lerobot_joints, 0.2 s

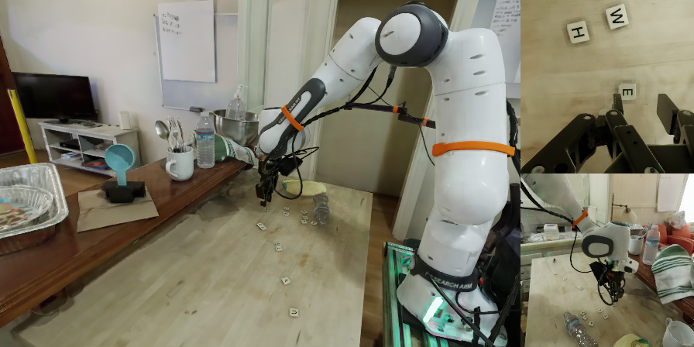R joints -20 18 0 -127 -1 146 -14, 522 -188 45, 1 -1 -100, 10 99 -1, 39. Camera 223 631 521, 34 -86 -39, -92 -39 5
{"j1.pos": -20.0, "j2.pos": 17.8, "j3.pos": 0.1, "j4.pos": -126.7, "j5.pos": -0.6, "j6.pos": 146.0, "j7.pos": -14.4, "grip.pos": 44}

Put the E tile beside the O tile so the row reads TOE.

{"j1.pos": -20.7, "j2.pos": 19.5, "j3.pos": 0.3, "j4.pos": -124.8, "j5.pos": -0.5, "j6.pos": 144.8, "j7.pos": -17.4, "grip.pos": 43}
